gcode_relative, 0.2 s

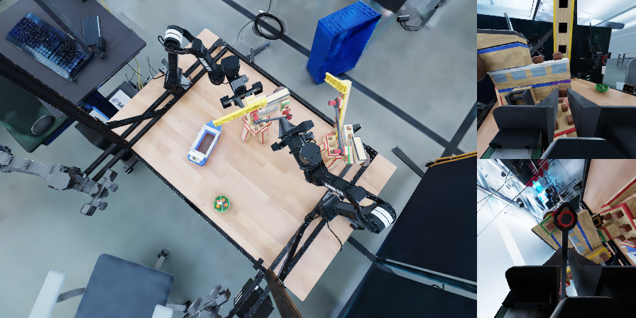R 118 -79 251, 41 91 2, -52 25 -82, 8. L 90 63 192, -46 -89 2, -88 45 -11, 13. Camera -271 -193 1109, 18 16 -97, 65 -76 0

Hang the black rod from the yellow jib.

T1 G91 G1 X0.6 Y0.2 Z0.4 A-0.4 B0.5 C-0.5 S0.0
T2 G91 G1 X0.0 Y0.0 Z0.0 A0.0 B0.0 C0.0 S0.0
